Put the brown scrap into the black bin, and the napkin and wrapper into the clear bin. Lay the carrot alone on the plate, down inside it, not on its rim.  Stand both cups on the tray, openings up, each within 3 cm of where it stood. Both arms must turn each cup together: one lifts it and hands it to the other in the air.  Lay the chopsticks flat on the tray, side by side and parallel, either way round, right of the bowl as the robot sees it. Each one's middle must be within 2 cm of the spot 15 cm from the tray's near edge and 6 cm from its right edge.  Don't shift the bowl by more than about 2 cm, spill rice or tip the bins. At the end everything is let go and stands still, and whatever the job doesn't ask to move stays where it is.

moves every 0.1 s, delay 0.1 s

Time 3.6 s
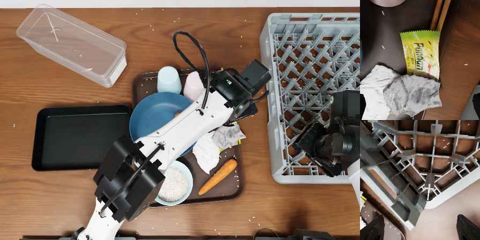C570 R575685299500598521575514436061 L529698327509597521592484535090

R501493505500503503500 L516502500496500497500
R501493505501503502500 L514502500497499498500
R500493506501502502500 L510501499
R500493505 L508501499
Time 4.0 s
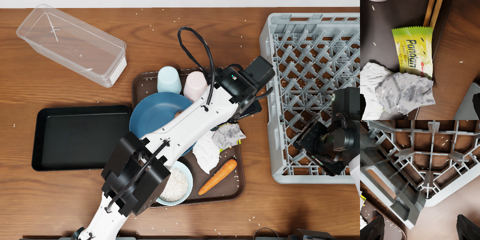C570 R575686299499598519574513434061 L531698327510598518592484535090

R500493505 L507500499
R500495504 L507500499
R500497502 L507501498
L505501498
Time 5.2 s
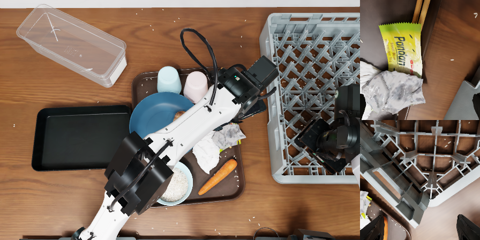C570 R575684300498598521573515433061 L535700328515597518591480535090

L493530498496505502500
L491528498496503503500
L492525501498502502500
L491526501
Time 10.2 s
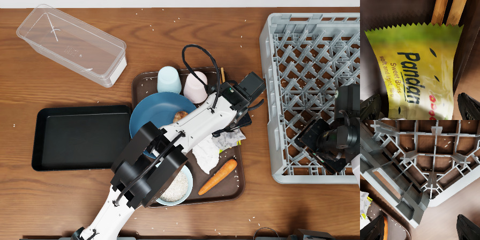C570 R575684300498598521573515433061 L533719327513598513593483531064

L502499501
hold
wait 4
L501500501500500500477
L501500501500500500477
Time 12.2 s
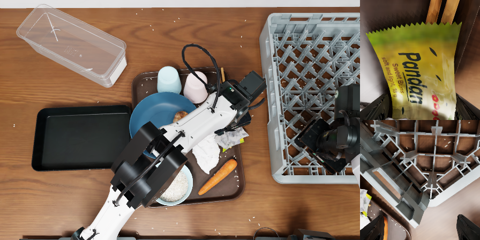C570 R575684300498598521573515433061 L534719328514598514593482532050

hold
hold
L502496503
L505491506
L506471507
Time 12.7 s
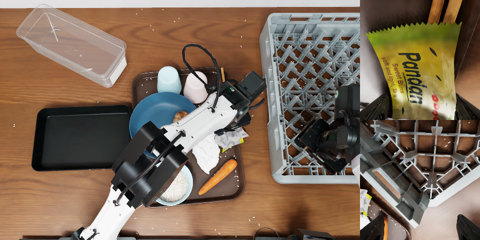C570 R575684300498598521573515433061 L534719328513598513593484532050

L506452506
L502436507502501497490
L498429508503501496490
L480434514505498496490
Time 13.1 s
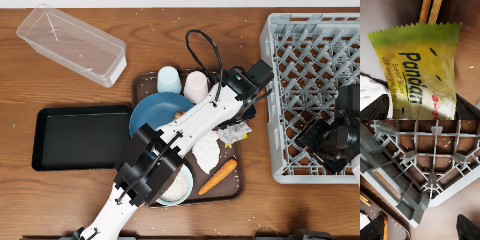C570 R575684300498598521573515433061 L534705328509599510594488533050

L464438522508495496490
L454451525509493497490
L453460523510493498490
L456472519509494499490
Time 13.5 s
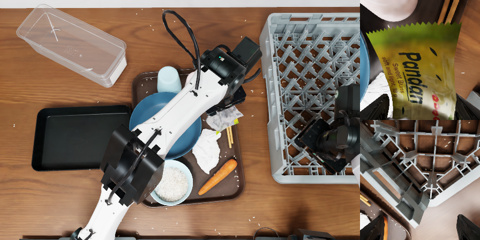C570 R575684300498598521573515433061 L522693335510598516590484541050

L468481511507496500490
L467483512507496501490
L464482514508495500490
L458480518509493500490
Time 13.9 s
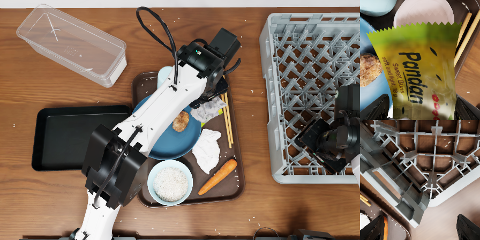C570 R575684300498598521573515433061 L512692340508597521587483546050

L465479515508495500490
L465479514508495501490
L465480514508495501490
L458480517508494501490
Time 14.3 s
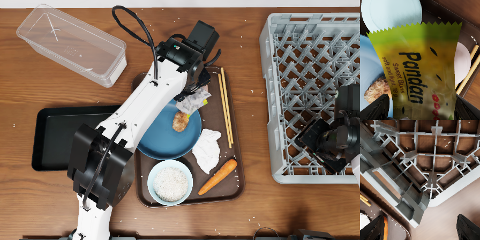C570 R575684300498598521573515433061 L501691346505596527583481552049

L465480514507495501490
L465480513508495501490
L465481514509495501490
L459480516509494501490
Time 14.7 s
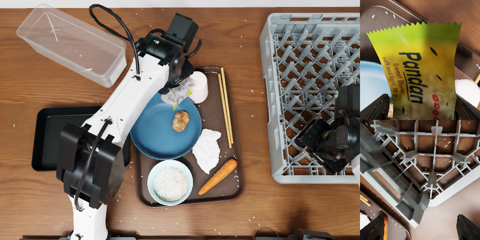C570 R575684300498598521573515433061 L489690352501595533578479559049

L465481512507495501490
L465481512507495501490
L465480513508495501490
L459480516509494502490
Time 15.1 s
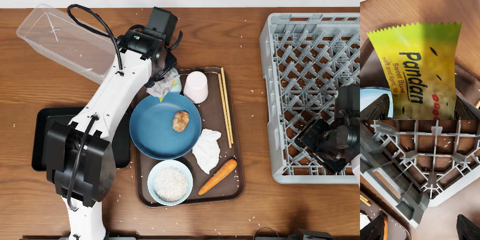C570 R575684300498598521573515433061 L480690357498593536574477563049

L466480511508496502490
L466480510507496502490
L465480512508495502490
L459479516509493502490
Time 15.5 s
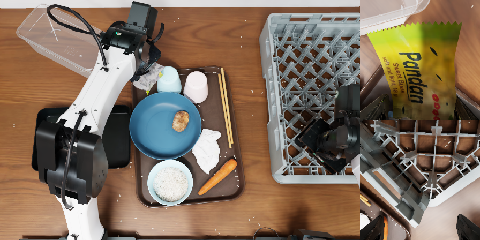C570 R575684300498598521573515433061 L467689364493591541568474568049

L466480511507495502490
L466481511507495502490
L466481515508495502490
L460481519509493502490
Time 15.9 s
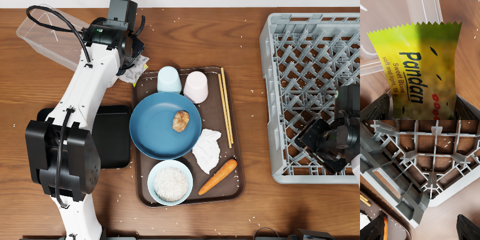C570 R575684300498598521573515433061 L458687367490589544564472572049

L467483515507495503490
L467484516507495503490
L466487518507495503490
L459490521507493503490
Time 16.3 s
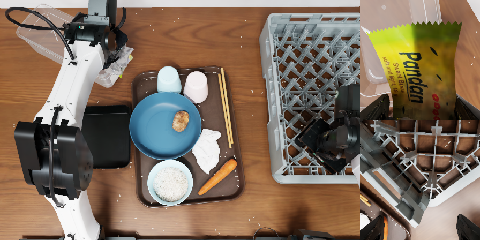C570 R575684300498598521573515433061 L447684372485586549558467575049

L467493515504495503490
L469500514504495503490
L470505517504495502490
L468508517503495502490
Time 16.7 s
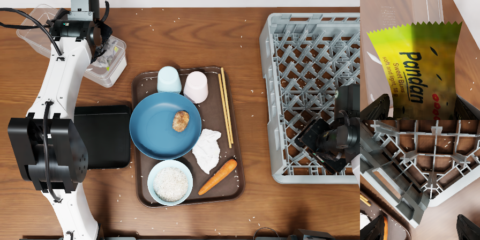C570 R575684300498598521573515433061 L437685377480583552552465577049

L473519513498496502490
L482524511495499502490
L494529508492501501490
L499533504490501501490
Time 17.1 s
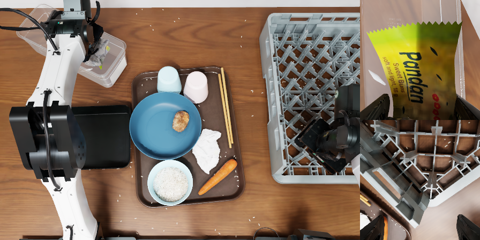C570 R575684300498598521573515433061 L431695380477586545549470582049

L499520503494501501490
L501516504495501500490
L502513504496502500490
L503514505496502500490
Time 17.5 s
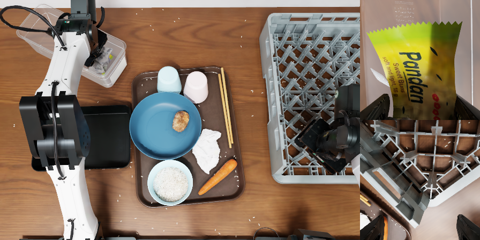C570 R575684300498598521573515433061 L430704381478590538549477584049

L502511502497501500490
L502509503497501500490
L502506503498501500490
L503506504498501500490
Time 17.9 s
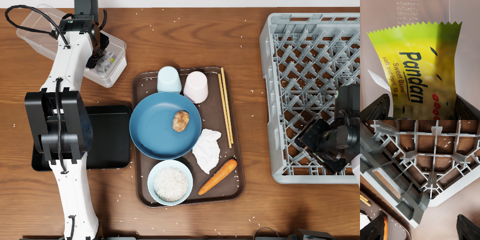C570 R575684300498598521573515433061 L430709381478592533549481585049

L503507503
L504506503498501500490
L504505503
L504504503499501500490
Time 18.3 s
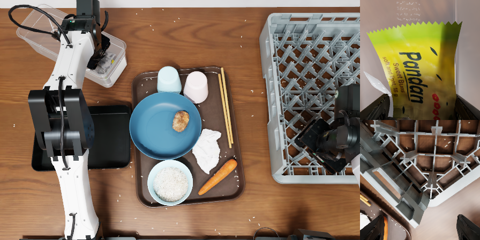C570 R575684300498598520573515433061 L430713381478593530549484586049

L504503503
L505501503
L505499503
L504497503
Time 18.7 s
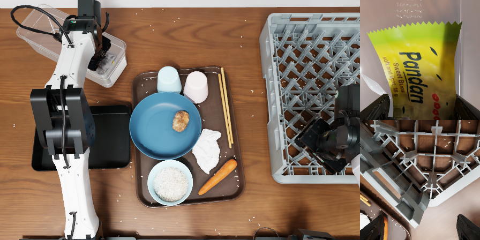C570 R575684300498598520573515433061 L431715381478593529549485586049

L504496503
L504496503
L504496503
L504497502
L503499500
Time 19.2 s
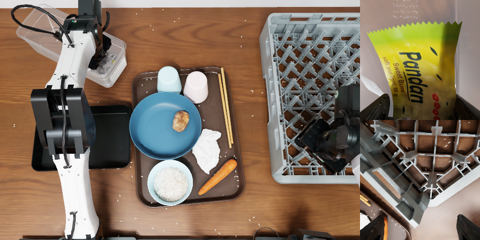C570 R575684300498598520573515433061 L431714381478593530549484585049

hold
hold
hold
hold
L500500500499500500514
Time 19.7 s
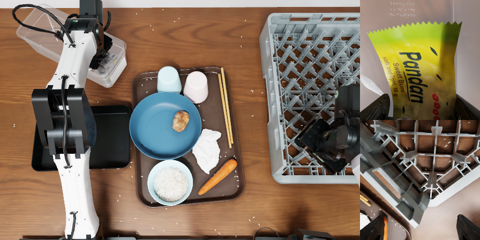C570 R575684300498598520573515433061 L432714381478593530550484585049

L500500500499500500509
hold
hold
hold
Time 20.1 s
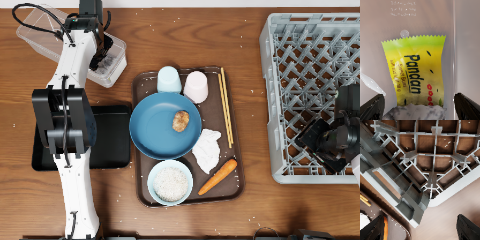C570 R575684300498598520573515433061 L432714381478593529550485585058

hold
hold
L502489500500502500500
L504478500500504501500
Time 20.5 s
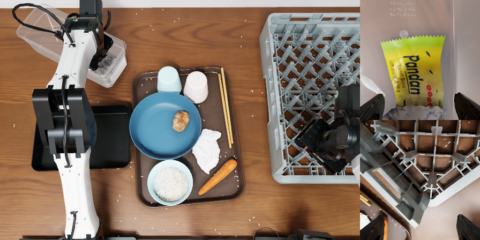C570 R575684300498598520573515433061 L432713381478593528550486586058

L509463497501507502500
L512452492503509503500
L519441482504511504500
L524426474506512505500
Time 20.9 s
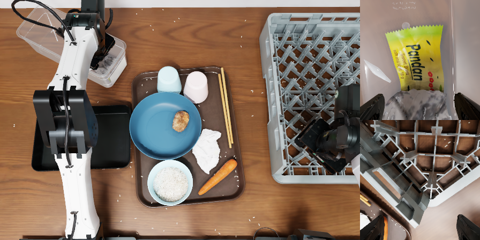C570 R575684300498598520573515433061 L435708378479594527555489583058

L526433469506511505500
L527450467505510505500
L525469465502508504500
L525482465501507504500
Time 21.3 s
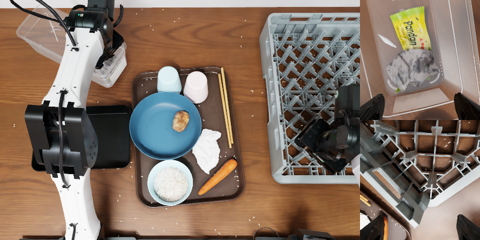C570 R575684300498598520573515433061 L446692369479592532564488576058

L526486466503507504500
L527486466504507504500
L517485476504505503500
L516486477504504503500
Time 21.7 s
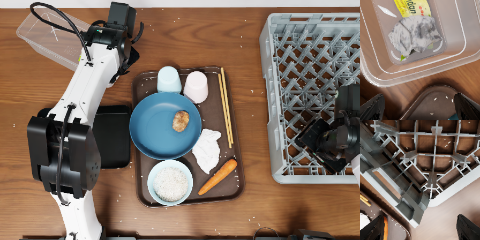C570 R575684300498598520573515433061 L456692359479592534571491569058

L519489475504504503500
L526491468504505503500
L519488478504503502500
L517489477504502501500
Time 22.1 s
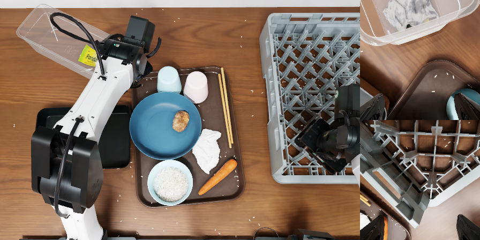C570 R575684300498598520573515433061 L465693352479591536576493564057

L518491475504503502500
L523493469504504502500
L518490478505503501500
L517490478505502501500
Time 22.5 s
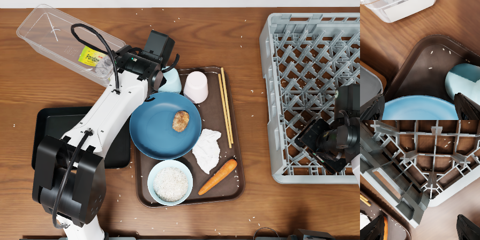C570 R575684300498598520573515433061 L474693344479590538580494559058

L518491475505503502500
L524493470504504502500
L517492478504503501500
L515492479505502501500
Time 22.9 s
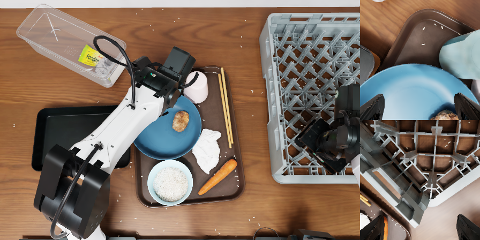C570 R575684300498598520573515433061 L483694337479589540584496554057

L516493475504502502500
L523494470504504502500
L515493478504502501500
L513493478504501501500
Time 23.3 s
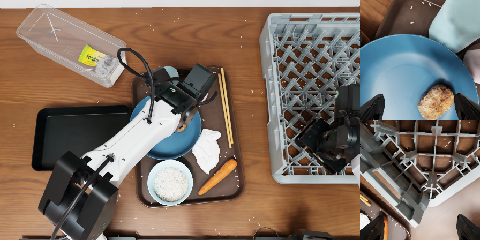C570 R575684300498598520573515433061 L492695330480588542588497548057

L515494475504502502500
L522495469504504502500
L514494477503502501500
L512495478503501501500
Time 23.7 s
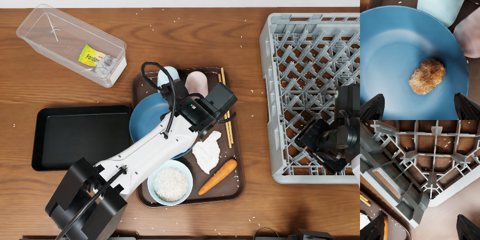C570 R575684300498598520573515433061 L500695322480587544590499543057

L515496477503502501500
L520497474503503502500
L515498480503502501500
L512499486503501501500
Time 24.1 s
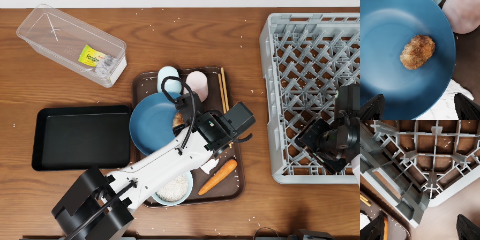C570 R575684300498598520573515433061 L507695314481587546592500538057

L510499489503501501500
L512500489502501502500
L511498491
L509498494503500500500
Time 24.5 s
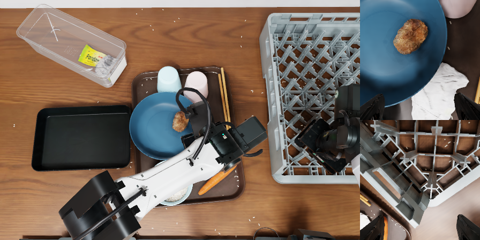C570 R575684300498598520573515433061 L511696310480586547593502536057

L506498495
L504498495502500501500
L504498496
L505498496502501501500
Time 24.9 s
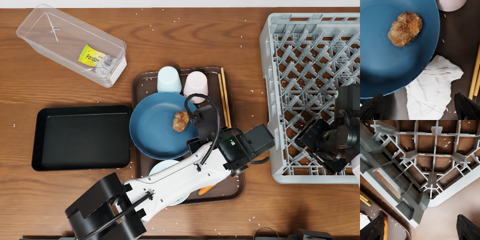C570 R575684300498598520573515433061 L514696308481586548594502535057

L505498496
L502497498
L500497500
L499497501
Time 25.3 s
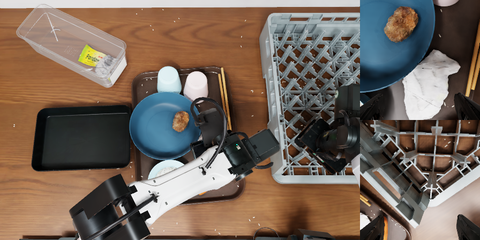C570 R575684300498598520573515433061 L516697307481585548594502534057

L498497501
L498498501
L498498501
L498498501
L499498500
hold
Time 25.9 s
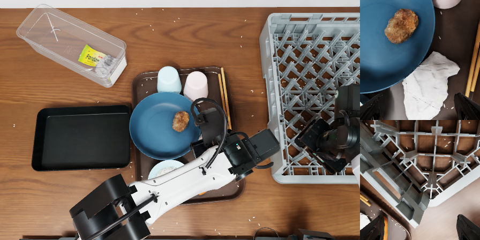C570 R575684300498598520573515433061 L515696307480585549594502534057

hold
hold
hold
L499506499499500499520
L498513498498499499520
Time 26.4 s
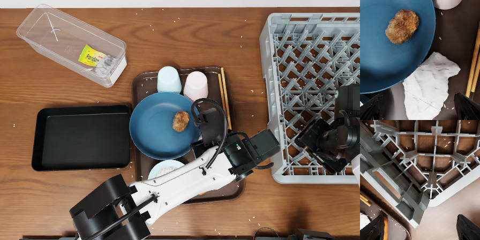C570 R575684300498598520573515433061 L515696307481585550594501534072

L497524497495499499510
L496534497493499499500
L496541496492499499500
L494544495492499501500
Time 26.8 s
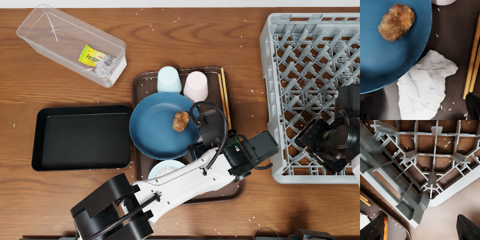C570 R575684300498598520573515433061 L517702307483586549594499534077

L492534496493499501500
L492530497494499501500
L494527498495499501500
L493529498495499502500
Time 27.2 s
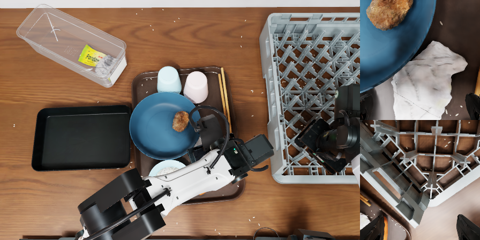C570 R575684300498598520573515433061 L517710307483587547594499535077

L492525497495499502500
L492522497495499501500
L494519498496499501500
L493521498496499501500
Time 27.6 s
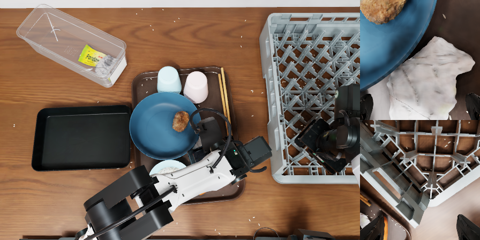C570 R575684300498598520573515433061 L517713307483587547594500535077

L493522498496499501500
L492521498495499501500
L492521498495499502500
L492518498495499502500
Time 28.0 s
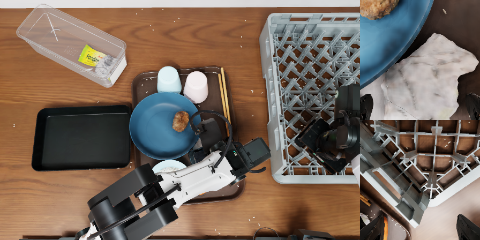C570 R575684300498598520573515433061 L517716307483587546594500535077

L492516498496499501500
L493513498496499501500
L492512498496499501500
L492511498496499501500
